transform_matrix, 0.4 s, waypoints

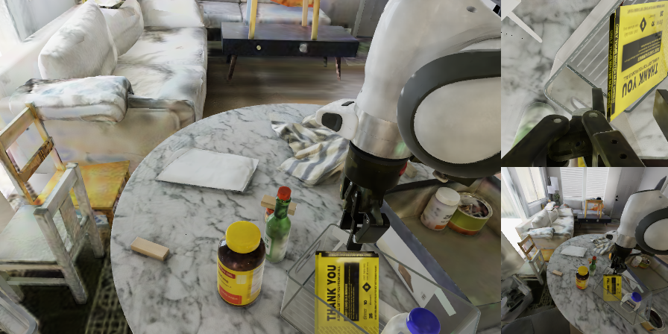R 537 90 172, -5 3 -100, -78 62 6, 41. Camera 381 445 569, 59 -51 -62, -62 -79 6
matrix: -0.620 -0.783 -0.050 0.537 -0.785 0.619 0.035 0.090 0.004 0.061 -0.998 0.172; gripper: 0.041

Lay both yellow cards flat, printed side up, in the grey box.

matrix: -0.612 -0.789 -0.050 0.536 -0.790 0.612 0.034 0.087 0.004 0.061 -0.998 0.116; gripper: 0.040
